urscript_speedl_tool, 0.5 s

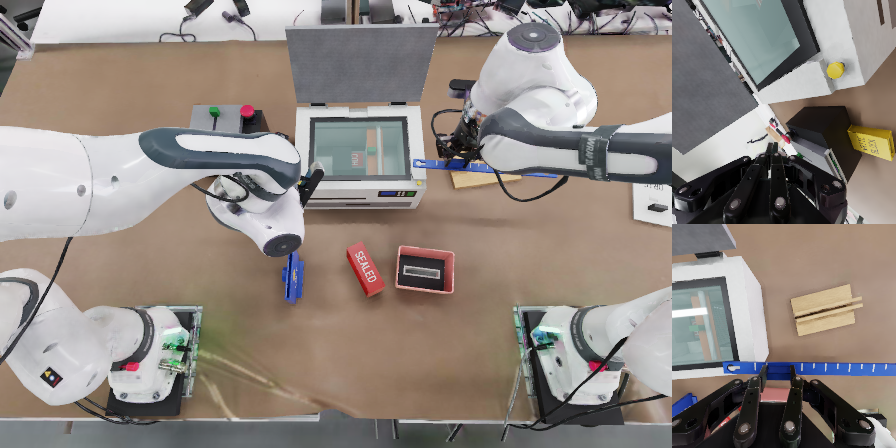R 268 724 398, -1 100 -2, 100 0 -10, 36. L -179 721 464, -20 42 89, -51 73 -46, 1. Camera 938, -2 95 32, 100 2 0

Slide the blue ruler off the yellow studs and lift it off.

speedl(in_tool([0.009, 0.097, 0.039, 0.00, 0.00, 0.00]), a=5) # right
rq_move(254) # right
speedl(in_tool([0.048, -0.063, 0.015, -0.11, 0.15, 0.25]), a=5) # left
rq_move(254) # left
